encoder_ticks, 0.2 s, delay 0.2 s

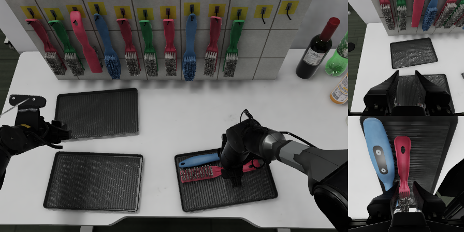R joints 37 109 -57 6 44 112, 249 -113 40, -4 7 -100, -99 -14 3, 33. L joints 13 73 -40 -21 29 31, 310 336 169, 56 -4 -83, -7 -100 1, 38. Camera -6 -2 853, 46 4 -89, 3 -100 -3
2467,3290,1400,2122,2549,3317,33,2195,2875,1594,1811,2374,2406,38

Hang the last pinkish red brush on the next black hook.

2463,3299,1413,2132,2512,3299,33,2195,2875,1594,1811,2374,2406,38
